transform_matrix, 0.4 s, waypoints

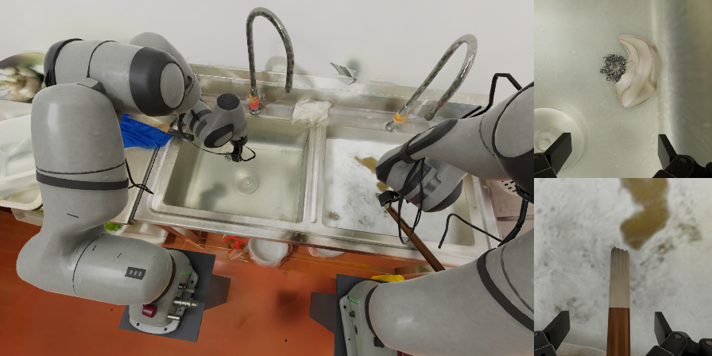R 345 -400 189, 0 0 -100, 27 -96 0, 88. L 531 189 90, 10 0 -99, 99 -9 10, 88. Camera 6 0 1023, 40 6 -91, 14 -99 0
right matrix: 0.963 0.268 -0.003 0.345 0.268 -0.963 -0.004 -0.400 -0.004 0.003 -1.000 0.189; gripper: 0.088
left matrix: 0.094 0.990 0.101 0.531 0.995 -0.095 0.002 0.189 0.011 0.100 -0.995 0.090; gripper: 0.088

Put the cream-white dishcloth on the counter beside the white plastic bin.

right matrix: 0.962 0.273 0.003 0.354 0.273 -0.962 0.004 -0.400 0.004 -0.003 -1.000 0.158; gripper: 0.079
left matrix: 0.122 0.956 0.265 0.560 0.979 -0.161 0.128 0.217 0.165 0.244 -0.956 0.046; gripper: 0.075
